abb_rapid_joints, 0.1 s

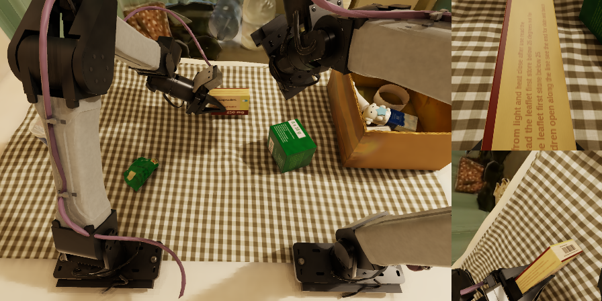R joints 23 79 58 -24 6 73, 369 -94 205, 70 18 -70, -52 -54 -66, 89. L joints -9 127 77 -26 59 72, 395 21 47, -1 -86 -51, -100 0 2, 28. Camera -70 -3 548, 53 2 -85, 2 -100 -1
T_ROB_R: MoveAbsJ [22.7,79.1,58.5,-23.9,6.2,72.8], vmax, fine, tool0;
T_ROB_R: g_MoveTo 88.5;
T_ROB_L: MoveAbsJ [-9.0,126.8,77.4,-26.3,58.6,72.5], vmax, fine, tool0;
T_ROB_L: g_MoveTo 27.6;

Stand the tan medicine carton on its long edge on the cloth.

T_ROB_R: g_MoveTo 89.6;
T_ROB_L: MoveAbsJ [-8.6,128.2,76.6,-24.1,58.5,73.1], vmax, fine, tool0;
T_ROB_L: g_MoveTo 24.4;
